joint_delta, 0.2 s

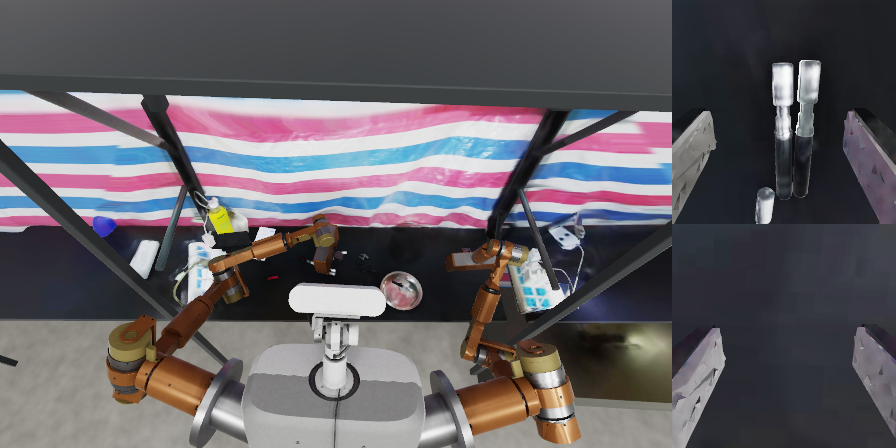R joints 150 -83 -61 -107 -1 124 -19, 481 -423 118, 26 0 -97, 12 -99 3, 44. L joints 0 88 -32 -68 -55 93 31, 502 50 61, -1 -10 -99, -98 19 -1, 44. Camera -132 -15 1280, 55 4 -83, 6 -100 0

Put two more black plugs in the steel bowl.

R500500500500500500500499 L520467474470504518517499
